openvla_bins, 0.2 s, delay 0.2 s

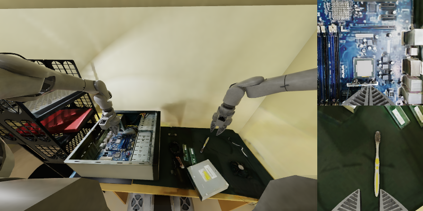R 411 197 651, 5 80 59, -74 -37 56, 25. L -344 230 725, -1 84 54, -100 -4 4, 0. Base. Camera 676, 0 -84 -55

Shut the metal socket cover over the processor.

128 128 128 128 128 128 56 129 143 124 129 128 126 0 128 128 128
